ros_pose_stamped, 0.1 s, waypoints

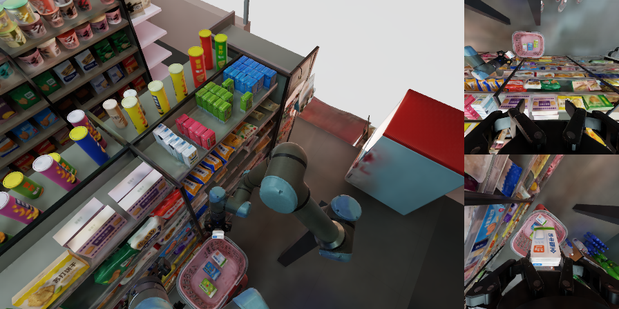R 412 50 -252, -20 29 -94, -79 -61 -2, 62. L 382 358 314, 48 1 -88, -1 100 0, 88. Camera 159 252 1055, 33 -41 -85, -78 -62 0
right_pose: {position: {x: 0.4117, y: 0.0503, z: -0.2521}, orientation: {x: -0.884, y: 0.432, z: 0.155, w: 0.086}}
right_gripper: {position: 0.0618}
left_pose: {position: {x: 0.3816, y: 0.3581, z: 0.3145}, orientation: {x: -0.005, y: 0.968, z: 0.002, w: 0.249}}
left_gripper: {position: 0.0876}

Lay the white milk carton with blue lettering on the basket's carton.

right_pose: {position: {x: 0.3899, y: 0.0717, z: -0.3702}, orientation: {x: -0.973, y: 0.167, z: 0.157, w: 0.033}}
right_gripper: {position: 0.0453}
